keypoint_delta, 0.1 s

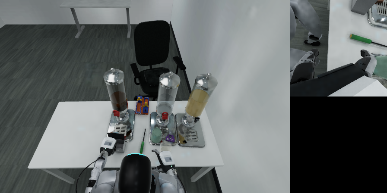R 61 1010 306, -60 78 18, -2 -24 97, 96, tips 12 79 173, 12 197 176, -1 112 104, -22 117 102, -41 127 102. L -213 1042 392, 27 96 5, 10 -8 99, 2, tips 13 122 158, 19 146 170, 17 112 102, 38 117 97, 57 126 93. Camera 1108, 0 76 65, 100 0 0

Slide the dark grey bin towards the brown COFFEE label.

R500500500 L497500500499500495500499503i500500500
